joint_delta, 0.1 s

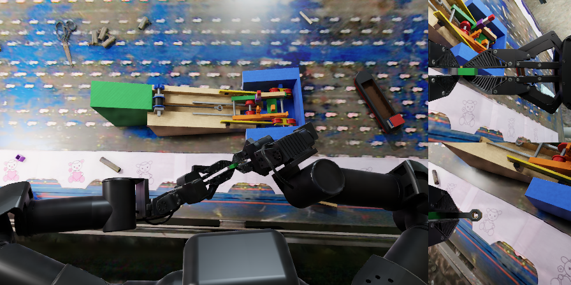R joints -50 -44 61 -144 -167 -56 -77, 312 -13 216, 0 46 -89, -87 -44 -23, 9. L joints -76 71 -115 -147 47 16 24, 306 14 189, 50 -71 -50, -87 -44 -24, 9. Camera 153 -7 1102, 24 7 -97, 1 -100 -7

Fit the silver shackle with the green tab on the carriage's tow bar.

R500500500500500500500491 L500500500500500500500513
